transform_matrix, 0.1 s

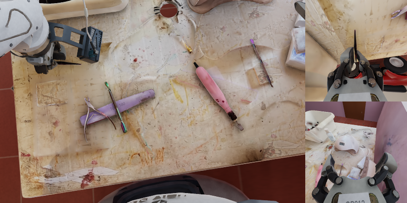R 455 -344 194, 93 25 -29, 26 -97 -1, 126. L 460 201 39, 1 1 -100, -97 24 -1, 6. Camera 143 -20 859, 23 2 -97, -15 -99 -6
right matrix: 0.277 0.255 0.926 0.455 0.068 -0.967 0.246 -0.344 0.959 -0.005 -0.285 0.194; gripper: 0.126
left matrix: -0.238 -0.971 0.009 0.460 -0.971 0.238 0.014 0.201 -0.016 -0.005 -1.000 0.039; gripper: 0.006

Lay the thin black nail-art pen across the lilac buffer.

left matrix: -0.519 -0.855 0.004 0.426 -0.855 0.519 0.004 0.159 -0.005 -0.001 -1.000 0.060; gripper: 0.000
